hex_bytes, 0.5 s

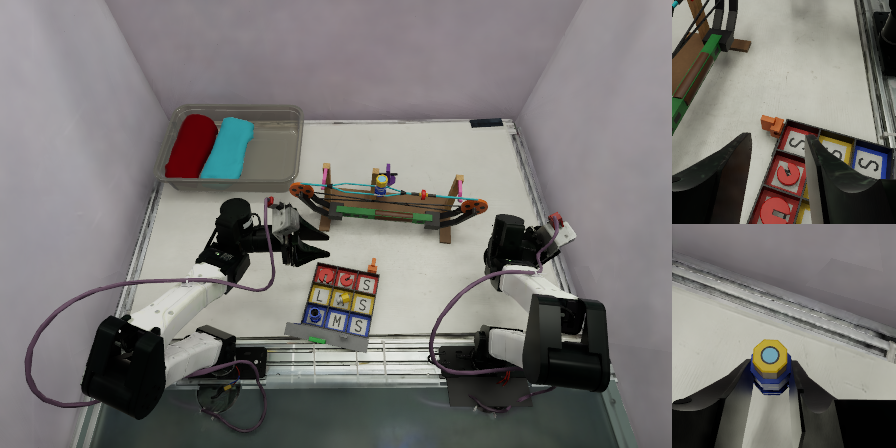R 491 861 409, 89 33 31, 34 -2 -94, 24. L -41 739 383, 99 9 9, 9 -1 -100, 36. Camera 944, -2 86 51, 100 2 0

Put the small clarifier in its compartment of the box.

84771F597B2E7E86DFFFF8008008008008008008E8
